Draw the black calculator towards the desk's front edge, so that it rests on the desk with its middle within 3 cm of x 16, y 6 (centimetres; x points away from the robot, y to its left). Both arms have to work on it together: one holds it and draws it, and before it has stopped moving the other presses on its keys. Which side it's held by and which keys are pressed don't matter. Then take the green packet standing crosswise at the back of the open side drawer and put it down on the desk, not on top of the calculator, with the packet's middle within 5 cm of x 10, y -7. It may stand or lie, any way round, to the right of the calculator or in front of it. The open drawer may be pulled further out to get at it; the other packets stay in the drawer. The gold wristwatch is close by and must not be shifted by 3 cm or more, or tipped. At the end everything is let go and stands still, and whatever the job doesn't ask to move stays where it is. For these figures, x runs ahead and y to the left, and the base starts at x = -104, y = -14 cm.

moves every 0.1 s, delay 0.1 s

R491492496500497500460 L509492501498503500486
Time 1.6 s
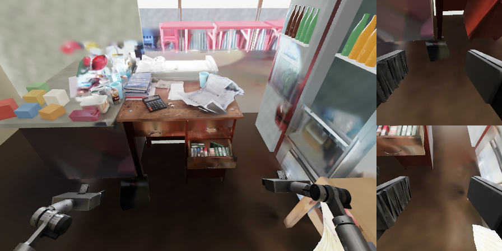C538 R600683378500576565600499501072e605630256 L392690366501572569600500498072e387630244 E500538

R479487489500495500460 L515483503496506500486
R469479484501492501460 L524473506495510501500
R462474481500490501465 L531467506493513501500e479494532
R461472480501490501488 L535464508493513501500e482493539
R459472480501489501500 L534464508493513501500
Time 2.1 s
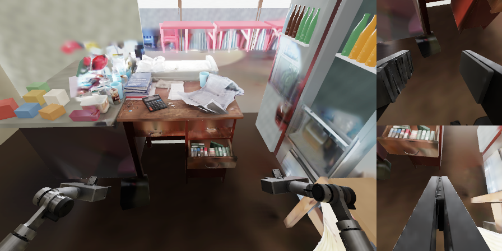C538 R587672371491575566599499514000e604630252 L405680367511580559598500482059e382629253 E500538

R460473480500489500500 L534463509493513500500
R460471481501490501500 L536463509493513500500
R460471480501490501500 L536463510493513501500
R461471480501489501500e501500504 L536464509493513501500
R460471480501489501500e501500508 L537463509493513500500
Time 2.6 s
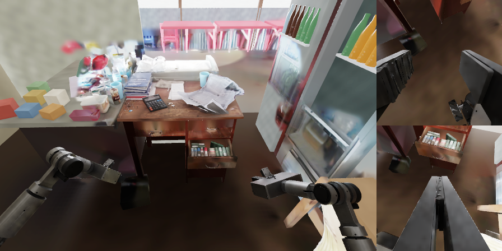C538 R563654358475573563593500537000e601631250 L427660369523590538589496455059e385621281 E500538

R460472480501489500500 L537463509493513499500
R460471481501490501500 L536464508493513500500
R460470481501490501500 L537463508493513500500
R460470480501489501500e491499521 L537463508492513500500
R460469481501489501500e491498524 L537464508492513500500
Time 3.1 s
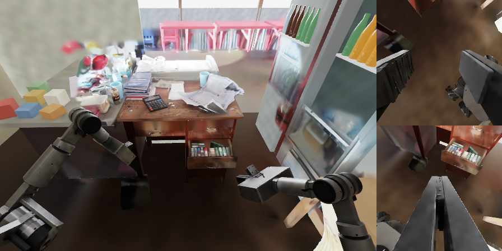C538 R542638347462571559583500555000e598630255 L447643372528595515576488436059e397608304 E500538

R470477486500492500500 L529471507495510499500
R479484491500495501500 L520479506497507499500
R488492495 L509490503498503500500
R496499498e503500504 L502496502
Re504500503
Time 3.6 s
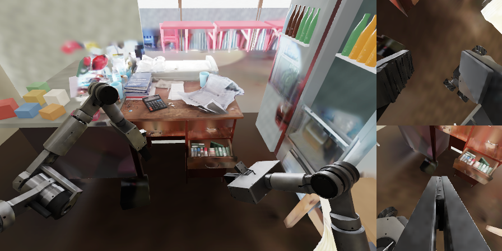C538 R533630343456571556578500562000e595630262 L456634374529595506568483428059e405596314 E500538

hold
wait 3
B505501500
B510502500
B515503500
B518504500
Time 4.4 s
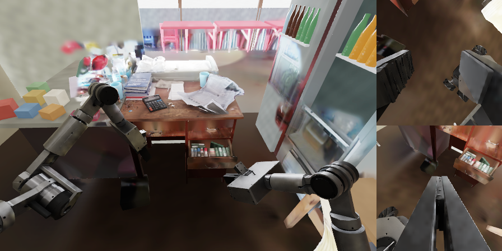C537 R532630345457571556579500562000e594629265 L455634376529596505567483428059e404595317 E500538

B518505500
B518505500
B518505500
B519505499
B519505499
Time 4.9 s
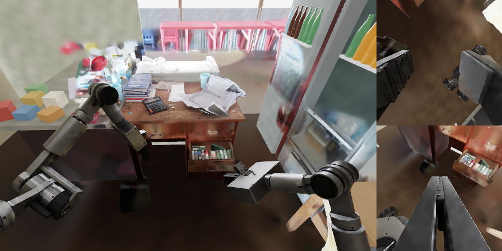C538 R534633346457571556579500562000e596632265 L457637376529596505567483428059e406598317 E500538

B519505500
B519505500
B518505500
B518505499
B518505499
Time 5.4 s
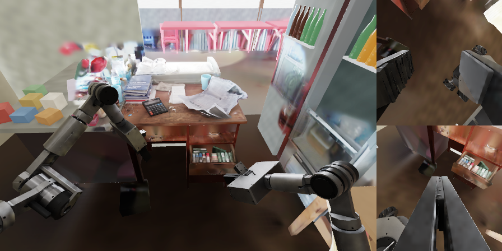C537 R533630344456571556579500562000e595629264 L456634375529596505567483428059e405595316 E500538

B518505500
B519505500
B519505499
B519505499
B519505499
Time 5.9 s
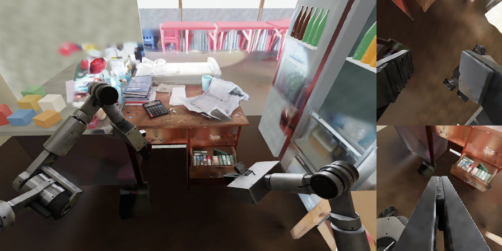C538 R531630345456571556578500562000e594629265 L454634376529596505568483428059e403596316 E500538

B518506500
B518506500
B518505499
B519505499
B519505499
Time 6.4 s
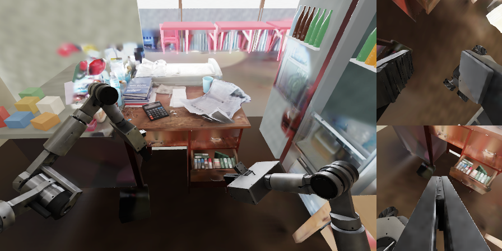C538 R532632344456571555578500562000e595632264 L455637374529596506568483429059e405598314 E500538

B519505500
B519505500
B518505499
B518505499
B518505500
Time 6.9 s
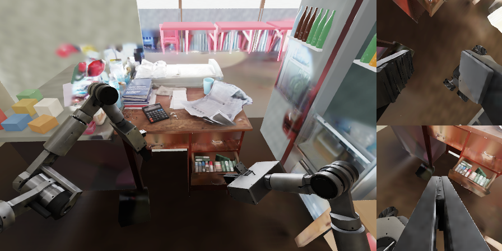C539 R531632343458571557580500560000e592632262 L455637376529596505566483427059e403598317 E500538

B518505500
B519505500
B519505499
B519505499
B519505499
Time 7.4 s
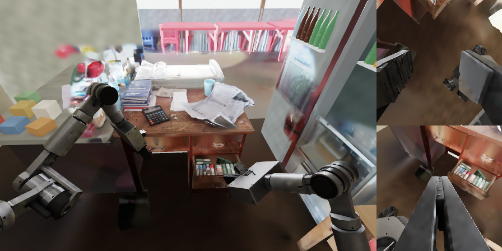C538 R534628346457571556580500561000e595627265 L458632378529596505566483427059e406593320 E500538

B518505500
B518505500
B518505499
B519505499
B519505500
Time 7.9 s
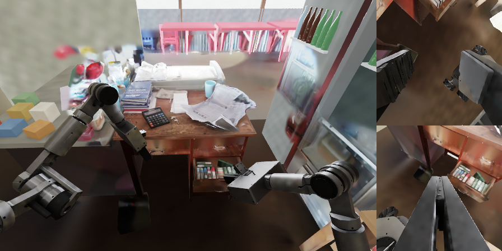C538 R532629342457571556579500561000e594628261 L456633373529596505567483428059e404594314 E500538

B519505500
B519506499
B518506499
B518505499
B518505499
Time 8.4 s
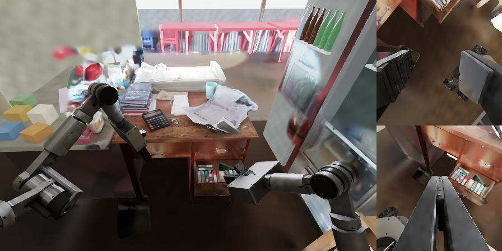C537 R533627343457571556579500562000e595627262 L456632374529596505567483428059e405593314 E500538

B518505500
B519505500
B519505499
B519505499
B519505499
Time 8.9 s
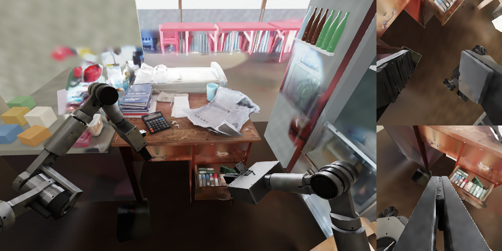C538 R532630346456571556578500562000e594629266 L455634377529596505568483428059e404595317 E500538

B518505500
B518505500
B518505500
B519505499
B519505499
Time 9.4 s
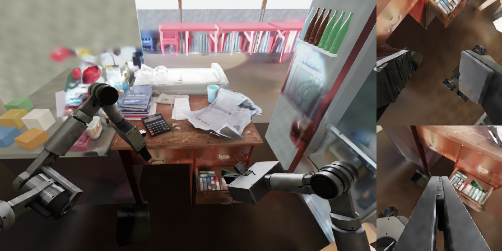C538 R532628341457571556579500562000e594627260 L455632371529596505567483428059e404594312 E500538

B519505499
B519505500
B518505500
B518505499
B518505499
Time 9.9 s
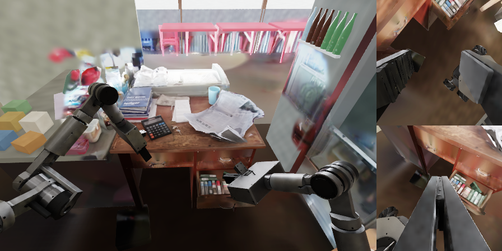C538 R530631344456571555578500563000e593631264 L453635374529596506568483429059e403597314 E500538

B518505499
B519505500
B519505500
B519506499
B519506499
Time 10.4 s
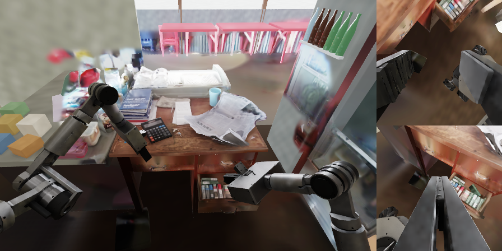C538 R533630344457571556579500562000e595630263 L456635375529596505567483428059e405596315 E500538

B518505499
B518505500
B518505500
B518505499
B519505499
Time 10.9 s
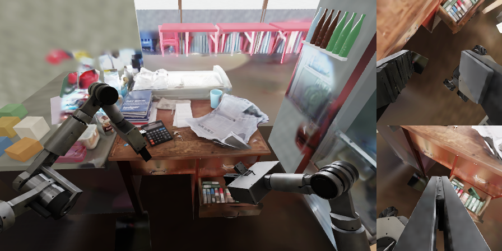C538 R539633345456571556578500562000e601632265 L462637375529596505568483428059e411598316 E500538

B519505499
B519505500
B519505500
B518505499
B518505499
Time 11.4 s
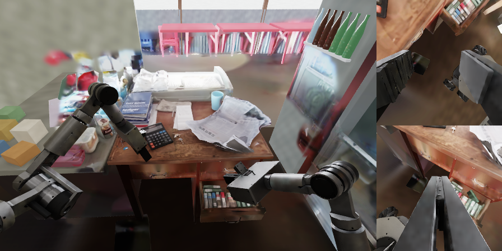C538 R532631343457571556579500562000e594630262 L455635374529596505567483428059e404596315 E500538

B518505500
B518505500
B519505499
B519505499
B519505499
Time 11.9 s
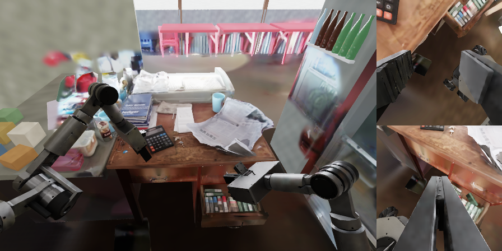C538 R535630349457571556580500561000e596629268 L458634381529596505566483427059e407595323 E500538

B519506500
B518506500
B518505499
B518505499
B518505499
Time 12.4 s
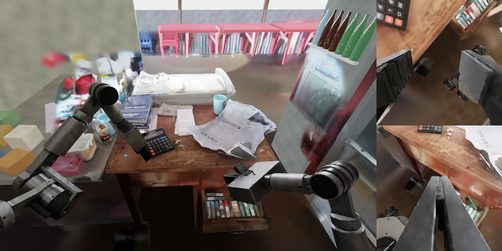C539 R531631347456571556578500562000e594630266 L455635377529596505568483428059e404596318 E500538

B519505500
B519505500
B519505499
B519505499
B518505500
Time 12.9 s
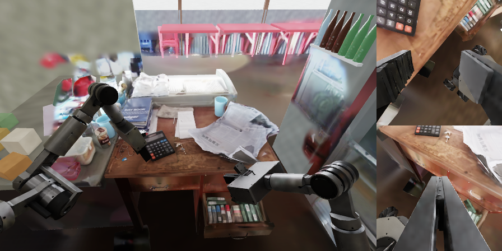C538 R531630340457571556579500562000e594630260 L455635371529596505567483428059e404596312 E500538

B518505500
B518505499
B519505499
B519505499
B519505499
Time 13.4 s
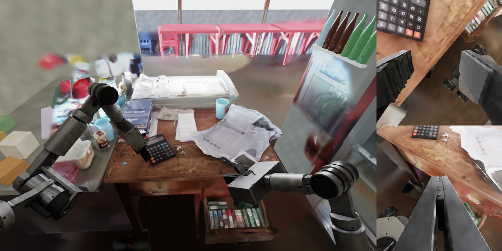C537 R534628348456571556579500562000e596627267 L457632379529596505567483428059e406593319 E500538

B519505500
B518505500
B518506500
B518506499
B518505499
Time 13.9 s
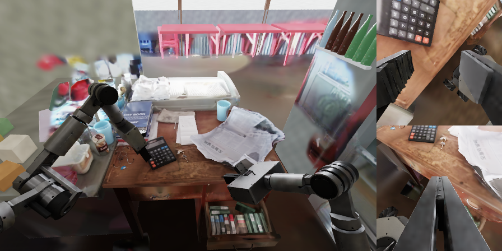C537 R537623346457571556579500561000e598623265 L460628377529596505567483428059e409589319 E500538

B519505499
B519505499
B519505500
B519505500
B518505499
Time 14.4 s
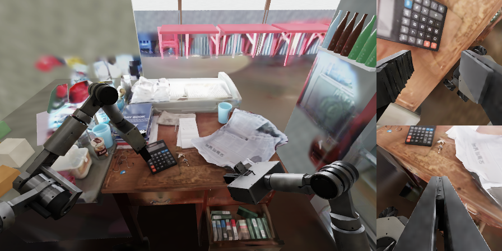C537 R533630345456571556578500562000e596629264 L456634375529596505568483428059e406595316 E500538

B518505499
B518505500
B518505500
B519505499
B519505499
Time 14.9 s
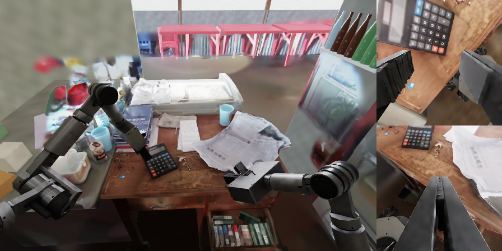C537 R536626346457571556579500561000e598625265 L460630377529596505567483428059e408591318 E500538

B519505499
B519505500
B518505500
B518505499
B518506499
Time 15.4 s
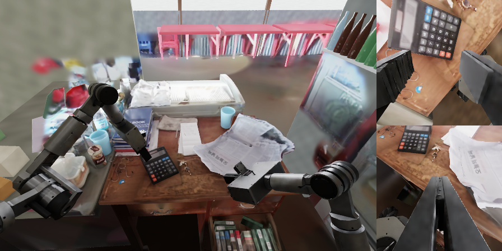C538 R532629343457571556579500562000e594629262 L456634374529596505567483428059e405595315 E500538

B518506500
B519505500
B519505499
B519505499
B519505500
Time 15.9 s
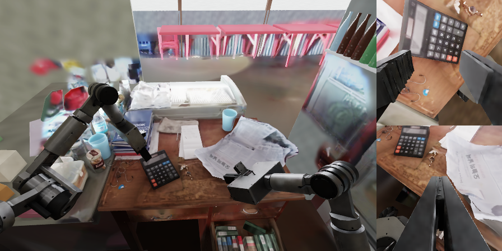C538 R535631345456571555578500562000e597630265 L458635376529596505568483429059e407596316 E500538

B518505500
B518505499
B518505499
B518505500
B519505500
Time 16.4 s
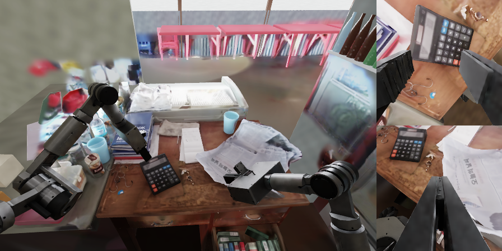C538 R534630344457571556579500562000e596629263 L457634375529596505567483428059e407595316 E500538

B514504499
B509503500
hold
hold
hold
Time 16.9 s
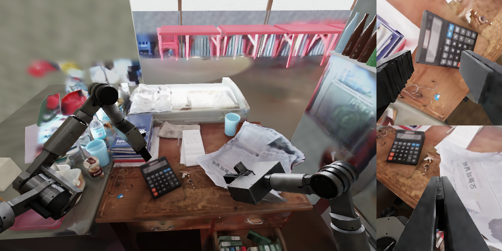C538 R533627347456571556579500562000e596626266 L457631377529596505567483428059e406592318 E499542

E475596
E475596
E491550
E499510
hold
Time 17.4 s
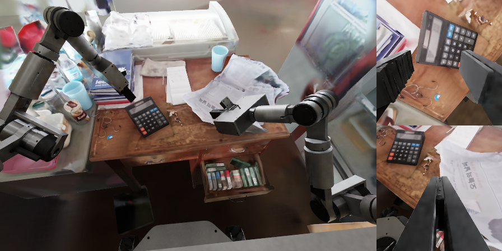C556 R527625347452571552574500568000e595624271 L448629372529596507573483433059e402590309 E495557

hold
L500511505e500502499
L498536514500500499500e500506496
L493555517e500509494
L492547511e500507495
L496520502e500503498
